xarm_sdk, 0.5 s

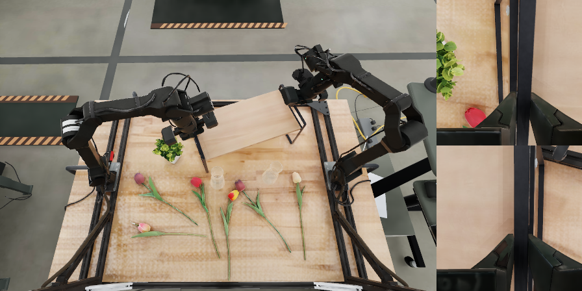R 256 -271 174, 9 34 -93, 31 -90 -30, 10. L 122 96 174, 11 -19 -98, 33 -92 21, 10. Camera -255 12 917, 41 0 -91, 0 -100 0
right.set_servo_cartesian([256.1, -270.6, 174.4, -162.3, -11.1, 15.6])
right.set_gripper_position(108)
left.set_servo_cartesian([122.5, 96.0, 173.6, 167.7, -2.1, 20.0])
left.set_gripper_position(107)

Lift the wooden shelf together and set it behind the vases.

right.set_servo_cartesian([256.7, -270.6, 172.3, -162.1, -11.7, 15.6])
right.set_gripper_position(61)
left.set_servo_cartesian([122.4, 95.7, 173.1, 167.0, -2.1, 20.0])
left.set_gripper_position(67)
